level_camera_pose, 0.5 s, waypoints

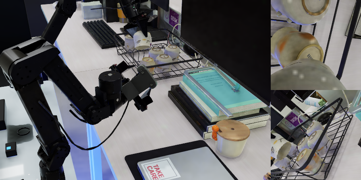R 18 503 955, 51 -1 86, 58 74 -34, 87. L 26 503 1334, 36 80 -48, 45 -59 -66, 72. Camera 674, 0 50 87, 100 0 0
R504626489551499586558574466087 L506626583536580452545441434072

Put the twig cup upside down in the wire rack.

R504629480566509575555562444088 L506628590532593482540470413046
